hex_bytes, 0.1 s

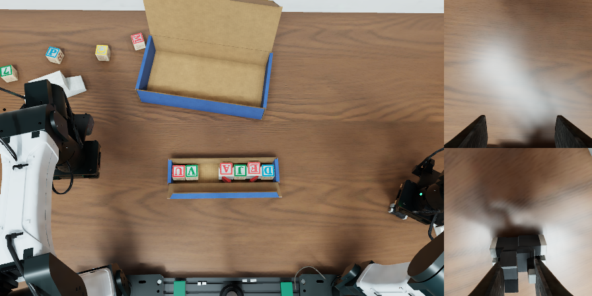R 454 867 142, 0 100 0, 89 0 -45, 23. L -267 751 202, -1 100 1, 100 1 4, 49. Camera 903, 2 95 32, 100 -2 0

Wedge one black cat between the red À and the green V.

8507FD7807E98537FBE5680080080080080080078E
